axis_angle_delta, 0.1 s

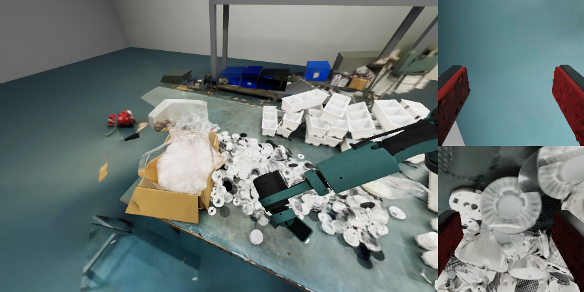R 580 -241 45, 32 -39 -86, 77 64 0, 51. L 504 724 289, 7 73 -68, 25 -67 -70, 46. Base. Camera 390 -1 600, 70 0 -72, 0 -100 0

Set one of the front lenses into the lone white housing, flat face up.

right position: 0.2 -0.2 -0.2; rotation: 0.54 0.83 0.15 0.4; gripper: 5.1
left rotation: -0.46 -0.79 -0.40 0.1; gripper: 4.5
base: 0.0 0.0 0.0
